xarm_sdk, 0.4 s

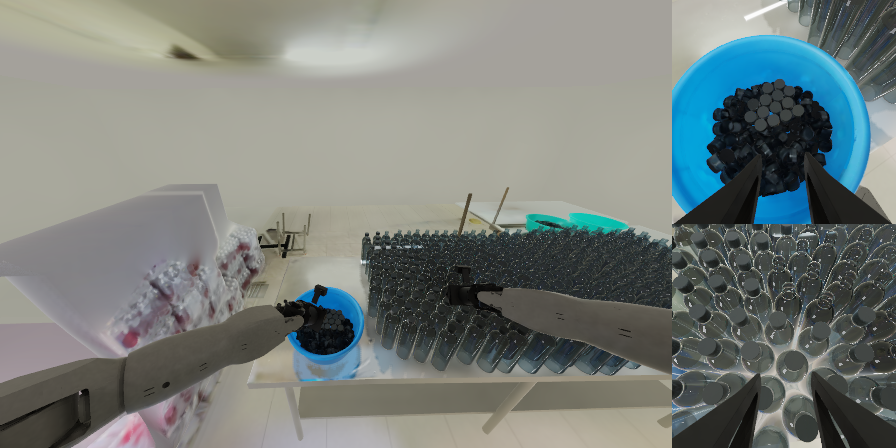R 678 -393 296, 70 -7 -71, -10 -100 0, 44. L 632 123 239, 57 -33 -75, -50 -87 0, 35. Base. Head 0 27. Camera 148 59 875, 89 0 -45, 0 -100 -1
right.set_servo_cartesian([677.5, -393.2, 295.7, -179.9, -45.0, -5.7])
right.set_gripper_position(417)
left.set_servo_cartesian([631.5, 122.8, 238.9, -179.8, -41.4, -29.9])
left.set_gripper_position(328)
base.move(0.0, 0.0, 0.0)
head.move(0.0, 26.7)

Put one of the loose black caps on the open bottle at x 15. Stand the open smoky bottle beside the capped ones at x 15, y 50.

right.set_servo_cartesian([677.4, -393.1, 295.8, -179.9, -45.0, -5.7])
right.set_gripper_position(426)
left.set_servo_cartesian([631.7, 122.8, 239.1, -179.8, -41.4, -29.9])
left.set_gripper_position(339)
base.move(16.9, 9.7, -0.1)
